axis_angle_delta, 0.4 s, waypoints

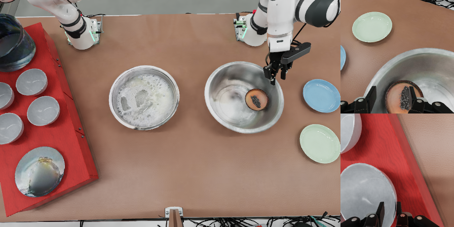R 460 -854 226, 2 37 -93, 1 -93 -37, 23. L 426 480 243, 51 27 -82, 46 -89 -1, 54. Camera 850 1 1046, -33 0 -95, 2 100 -1

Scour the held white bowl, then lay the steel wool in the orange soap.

right position: -0.9 0.5 11.0; rotation: -0.38 0.88 0.29 1.7; gripper: 2.2
left position: 0.0 0.0 0.0; rotation: 0.69 -0.25 -0.68 0.1
